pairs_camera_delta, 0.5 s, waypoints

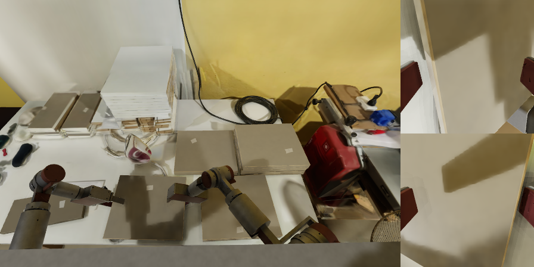R -103 313 885, -45 51 73, 90 27 36, 84. L -388 316 870, 59 46 66, 81 -32 -49, 84. Base. Head 0 50. Camera 925, -1 -65 -76

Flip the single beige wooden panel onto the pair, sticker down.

R: position x=+0 y=+8 z=+9 | L: position x=+1 y=+9 z=+10 grip=-1 | base forward=+0 left=+0 turn_left=+0.0 | head pan=+0.0 tilt=-0.1
